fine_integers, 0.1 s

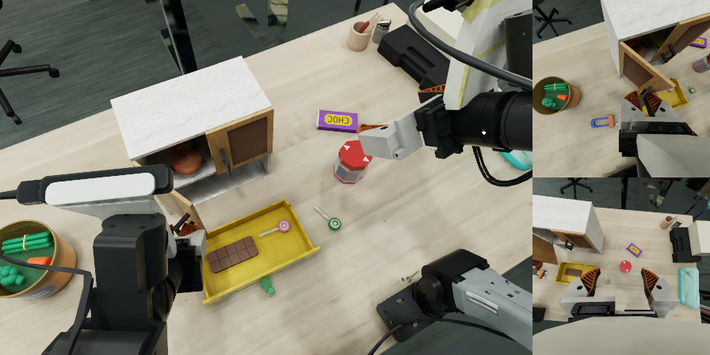R 239 -247 281, 70 6 -71, 9 -100 1, 108. L 269 109 158, 61 -25 -75, -39 -92 -1, 15. Camera 66 58 659, 41 -21 -89, -46 -89 0
23942,-24749,28130,-28806,-1379,-11773,10840,26887,10937,15773,27630,-5589,10486,1484

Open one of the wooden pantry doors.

23915,-24754,28130,-28813,-1375,-11762,10840,27024,10653,15774,27427,-5902,10509,2412
